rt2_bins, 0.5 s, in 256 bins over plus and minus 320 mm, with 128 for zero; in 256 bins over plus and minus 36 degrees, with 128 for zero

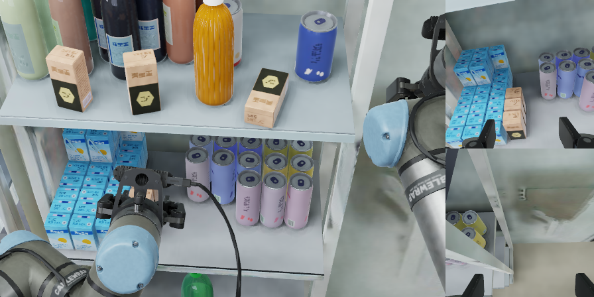R 375 -342 442, 50 -1 -87, -2 -100 0, 88. L 246 126 316, 81 9 -57, 1 -99 -14, 66. Camera -419 -55 1145, 69 5 -72, 7 -100 0

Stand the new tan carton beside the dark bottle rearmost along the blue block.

0 128 128 128 128 128 128 0 147 127 192 111 114 169 63
